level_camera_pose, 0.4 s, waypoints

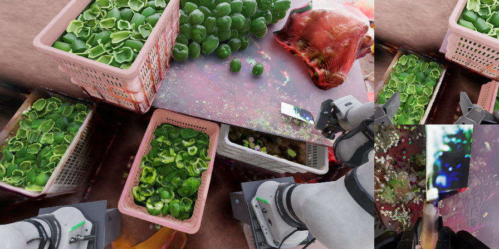R 679 655 270, 29 93 24, 34 -33 88, 28. L -477 303 206, -7 88 48, 99 1 13, 89. Camera 702, 6 93 37, 100 -6 0
R670664318529593524534467588028 L381576301493588548599501513089

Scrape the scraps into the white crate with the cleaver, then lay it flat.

R674668318533591524532465588000
